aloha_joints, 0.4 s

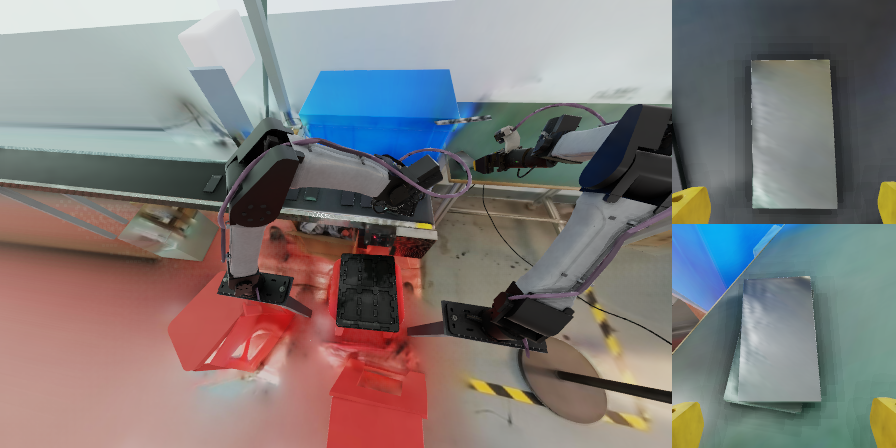R joints -19 133 92 -13 -39 -39, 549 -389 30, 64 44 -63, 56 -83 -1, 72. L joints -59 120 86 -32 -24 -41, 306 -69 52, 54 -12 -83, -23 -97 0, 71. Camera -81 11 546, 49 16 -86, 17 -98 -8
[-1.030, 2.091, 1.505, -0.551, -0.413, -0.708, 0.76, -0.332, 2.317, 1.608, -0.228, -0.679, -0.688, 0.76]

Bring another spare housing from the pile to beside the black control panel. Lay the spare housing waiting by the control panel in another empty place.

[-0.982, 2.188, 1.598, -0.537, -0.401, -0.653, 0.77, -0.250, 2.415, 1.728, -0.205, -0.632, -0.610, 0.76]
